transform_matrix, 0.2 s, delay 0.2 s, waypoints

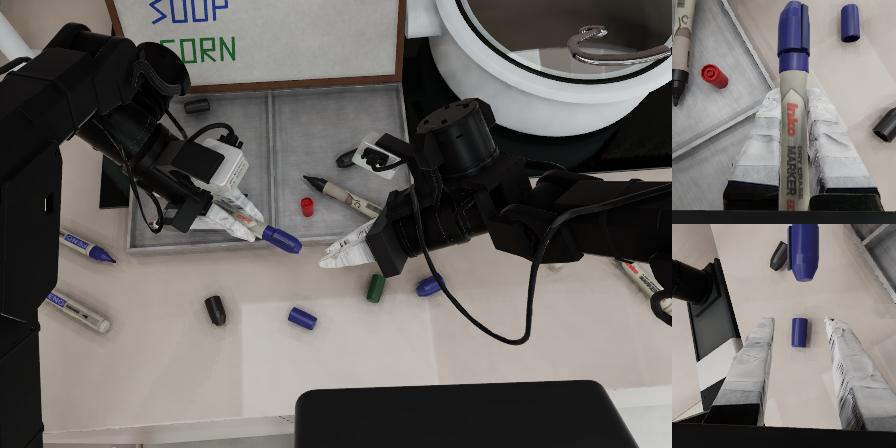R 287 35 93, -9 86 -51, 66 -33 -67, 35. L 325 127 86, -34 -66 -67, -89 47 -1, 16. Camera 99 39 684, 35 -1 -94, -3 -100 0
right matrix: 0.744 0.662 -0.088 0.287 0.395 -0.329 0.858 0.035 0.539 -0.673 -0.507 0.093; gripper: 0.035
left matrix: -0.317 -0.885 -0.340 0.325 -0.592 0.465 -0.658 0.127 0.741 -0.008 -0.672 0.086; gripper: 0.016

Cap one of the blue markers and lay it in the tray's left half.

right matrix: 0.642 0.753 -0.148 0.288 0.549 -0.316 0.774 0.016 0.536 -0.578 -0.616 0.098; gripper: 0.036
left matrix: -0.174 -0.965 -0.195 0.377 -0.648 0.261 -0.715 0.159 0.741 0.002 -0.671 0.075; gripper: 0.000
